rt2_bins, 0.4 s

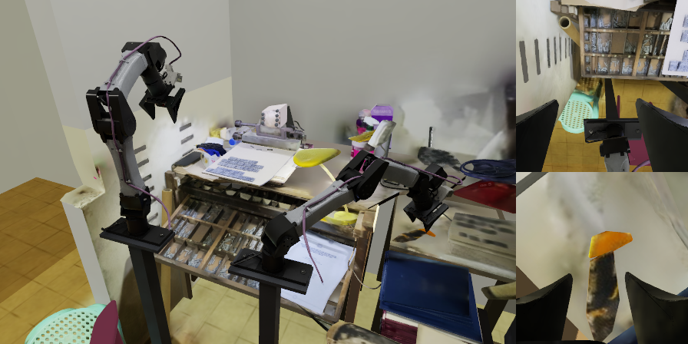R 454 -660 -49, 43 -38 -82, -69 -72 -3, 59. L 272 272 310, 48 0 -88, -2 -100 -2, 87. Camera -669 -429 683, 83 30 -47, 34 -94 0

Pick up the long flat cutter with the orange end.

0 129 124 105 126 128 125 100 128 128 128 128 128 128 0
